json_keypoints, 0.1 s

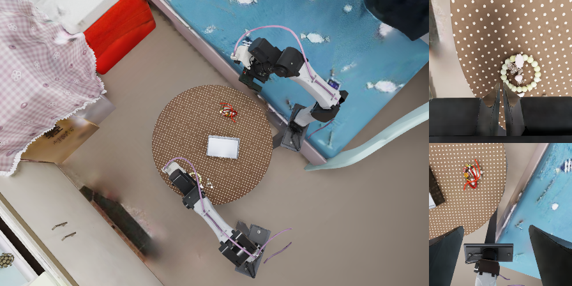R 279 -354 307, 48 2 -88, 1 -100 -1, 87. L 389 133 63, 40 -16 -90, -40 -91 -2, 4. Camera 272 69 1405, 5 -11 -99, -93 -36 -1
{"right": {"points": [221.6, -355.6, 412.1, 278.9, -300.2, 307.7, 279.7, -407.2, 306.2]}, "left": {"points": [340.9, 152.2, 171.4, 384.5, 122.4, 63.0, 394.2, 144.4, 63.5]}}

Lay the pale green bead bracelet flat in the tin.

{"right": {"points": [221.5, -355.6, 412.2, 279.0, -300.2, 307.8, 279.7, -407.2, 306.3]}, "left": {"points": [342.8, 149.6, 173.8, 383.5, 112.4, 65.4, 399.1, 148.2, 66.1]}}
